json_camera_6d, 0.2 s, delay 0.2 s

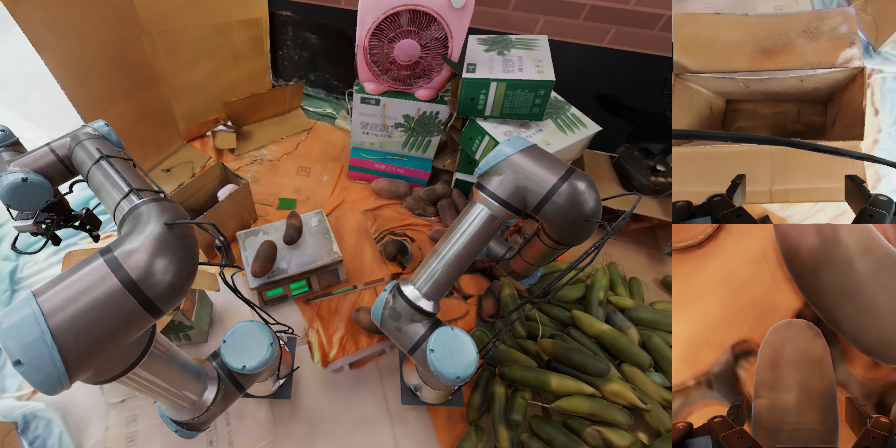R 508 136 1345, -2 54 84, 61 -66 44, 87. L -647 45 895, -1 66 75, -99 9 -9, 88. Camera 1211, 2 -54 -84
{"right": {"position": [0.508, 0.136, 1.345], "rotation": [-0.794, -0.520, 0.314, 0.607, -0.660, 0.443], "gripper": 0.087}, "left": {"position": [-0.647, 0.045, 0.895], "rotation": [0.131, 0.749, -0.650, -0.991, 0.095, -0.091], "gripper": 0.088}}

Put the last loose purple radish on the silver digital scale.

{"right": {"position": [0.507, 0.137, 1.345], "rotation": [-0.794, -0.520, 0.314, 0.607, -0.660, 0.443], "gripper": 0.027}, "left": {"position": [-0.646, 0.045, 0.895], "rotation": [0.132, 0.748, -0.651, -0.991, 0.096, -0.091], "gripper": 0.088}}
